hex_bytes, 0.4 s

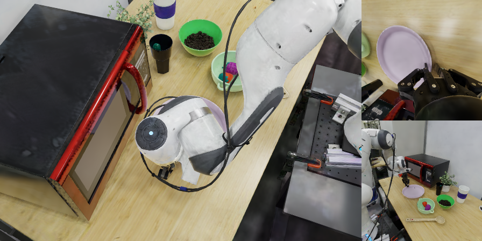R -17 948 463, 13 95 29, -34 32 -88, 30. Camera 972, 0 84 54, 100 0 0

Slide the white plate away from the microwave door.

8047FF7F67FC7FD7FAFFF
